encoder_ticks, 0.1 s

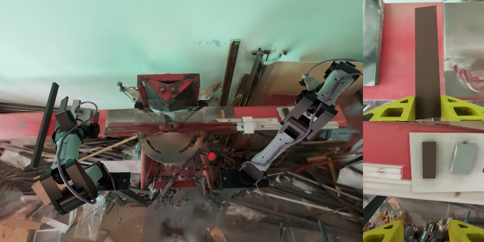R joints -47 114 107 -78 -8 -53, 290 -585 160, 16 3 -99, 12 -99 -1, 36. L joints 28 58 26 -24 16 22, 241 387 73, 60 0 -80, 2 -100 1, 19. Camera -183 -44 919, 47 1 -88, -2 -100 -2
1516,3346,3270,1159,1958,1444,36,2368,2711,2341,1778,2234,2295,19

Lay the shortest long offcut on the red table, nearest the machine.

1516,3346,3270,1159,1958,1444,37,2396,2825,2322,1948,2286,2321,0
